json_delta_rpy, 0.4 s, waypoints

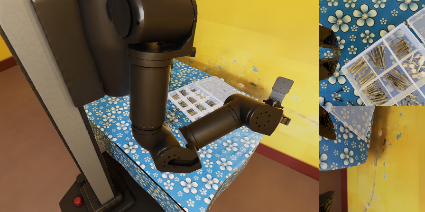R 488 -341 120, 78 21 -59, 28 -96 3, 92. L 315 113 67, 3 -3 -100, -64 -77 0, 15. Camera -205 -534 697, 42 59 -69, 81 -58 0

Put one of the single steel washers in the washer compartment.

{"left": {"position": {"x": -0.9, "y": -156.3, "z": 8.8}, "rotation": {"roll": -2.7, "pitch": -2.8, "yaw": -0.1}, "grip": 0.11}}
